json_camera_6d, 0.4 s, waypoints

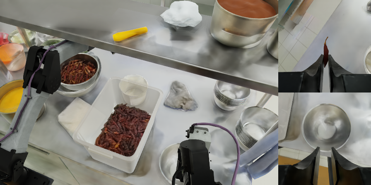R 149 226 672, 11 -13 98, 99 13 -10, 21. L -62 -220 1028, 81 -4 59, 27 91 -32, 9. Camera 872, 0 -63 -78
{"right": {"position": [0.149, 0.226, 0.672], "rotation": [0.111, -0.983, -0.145, 0.987, 0.126, -0.096], "gripper": 0.021}, "left": {"position": [-0.062, -0.220, 1.028], "rotation": [0.520, -0.416, -0.746, 0.274, 0.908, -0.316], "gripper": 0.009}}

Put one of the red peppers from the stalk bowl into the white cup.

{"right": {"position": [0.149, 0.227, 0.672], "rotation": [0.111, -0.983, -0.144, 0.987, 0.126, -0.096], "gripper": 0.022}, "left": {"position": [-0.017, -0.106, 1.011], "rotation": [0.575, -0.480, -0.663, -0.021, 0.801, -0.598], "gripper": 0.006}}
